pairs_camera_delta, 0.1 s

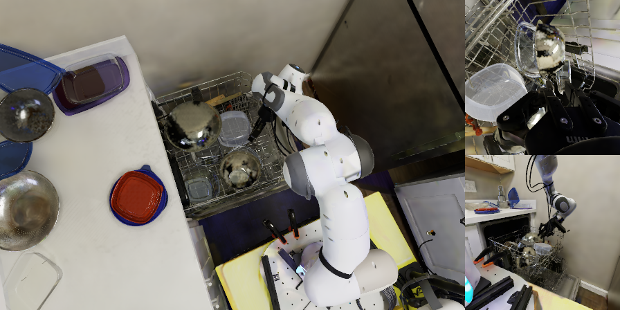R 81 -76 1358, -43 66 61, -26 56 -79, 28. Camera 1160, 0 -19 -98

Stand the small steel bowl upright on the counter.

position x=+21 y=+2 z=+20 rotation rx=-2.5 ry=-2.6 rz=-4.9 grip=-1
